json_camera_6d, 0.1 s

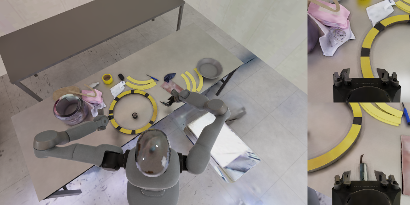R 120 -2 1544, -42 16 89, 53 -76 39, 63. L -398 126 1417, -10 -4 99, 98 -18 10, 71. Camera 1431, 0 -45 -89
{"right": {"position": [0.120, -0.002, 1.544], "rotation": [-0.737, -0.633, -0.235, 0.525, -0.757, 0.389], "gripper": 0.063}, "left": {"position": [-0.398, 0.126, 1.417], "rotation": [-0.174, -0.983, -0.054, 0.979, -0.179, 0.096], "gripper": 0.071}}

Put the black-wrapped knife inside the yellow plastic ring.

{"right": {"position": [0.120, -0.001, 1.550], "rotation": [-0.741, -0.628, -0.239, 0.519, -0.761, 0.390], "gripper": 0.052}, "left": {"position": [-0.398, 0.125, 1.417], "rotation": [-0.174, -0.983, -0.055, 0.979, -0.178, 0.096], "gripper": 0.072}}
